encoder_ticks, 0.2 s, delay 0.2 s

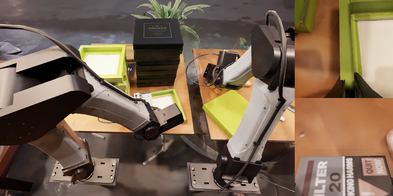R joints -7 117 48 32 14 10, 463 -313 15, 74 -33 -59, -40 -91 0, 87. L joints -64 94 35 -19 -41 -74, 211 42 16, 66 17 -74, 24 -97 0, 11. Camera -85 8 559, 58 4 -82, 5 -100 -1
1972,3378,2589,2411,2208,2166,87,1322,3122,2441,1826,1577,1209,11

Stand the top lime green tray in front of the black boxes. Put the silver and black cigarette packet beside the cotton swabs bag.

1972,3378,2588,2413,2208,2166,98,1322,3123,2441,1825,1575,1209,9
